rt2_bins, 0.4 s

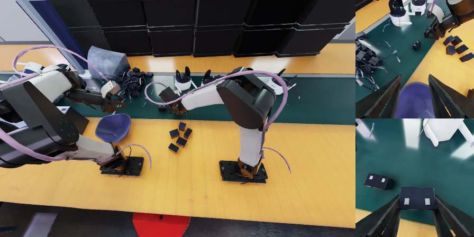R 344 42 56, 64 10 -76, 20 -98 5, 52. L 259 301 185, 42 -59 -69, -81 -59 1, 51. Camera -93 -5 594, 54 5 -84, 5 -100 -3

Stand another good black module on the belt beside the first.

0 128 128 110 128 123 119 137 128 128 128 128 128 128 108
